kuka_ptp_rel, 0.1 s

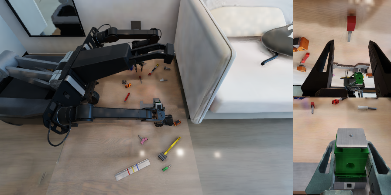R joints 20 131 -114 -8 69 -81, 342 4 65, -6 100 -2, 100 6 -1, 34. L joints 20 111 -18 -80 -45 -104, 173 349 68, 12 -42 -90, 96 28 -1, 43. Camera 287 -663 980, -2 61 -79, 100 5 1

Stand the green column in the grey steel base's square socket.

R: PTP_REL {A1 -0.02, A2 0.27, A3 -0.48, A4 0.21, A5 0.01, A6 -0.01}
R: GRIP(0.0)
L: GRIP(41.7)
